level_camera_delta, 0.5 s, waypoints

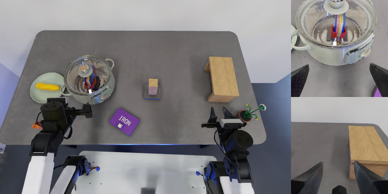R 307 654 240, 0 26 96, 100 -1 0, 44. L -290 653 259, -1 65 76, 100 -1 2, 87. Camera 855, 0 91 41, 100 0 0

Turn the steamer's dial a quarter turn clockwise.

R500500500500500500501 L500498501501501500501
